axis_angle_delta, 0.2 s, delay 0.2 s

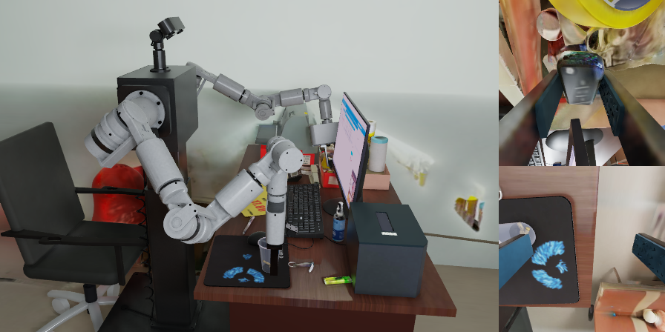R 409 -416 105, 0 2 -100, 1 -100 -2, 94. L 626 451 80, 17 -24 -96, 98 15 13, 32. Camera 446 -1434 743, -10 93 -34, 99 10 0

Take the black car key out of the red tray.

right position: -0.1 -0.1 -0.2; rotation: 0.08 0.74 -0.66 0.1
left position: 0.0 0.5 0.7; rotation: 0.16 -0.17 -0.97 2.1; gripper: 2.1
